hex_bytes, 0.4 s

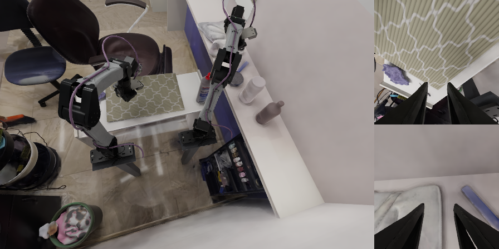R 392 647 794, 63 70 32, 27 19 -94, 48. L -235 776 469, -17 99 3, 73 14 -67, 30. Camera 888, 11 91 39, 99 -12 0

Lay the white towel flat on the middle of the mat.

8008008008008008007455DB71788C7257C26C3A88
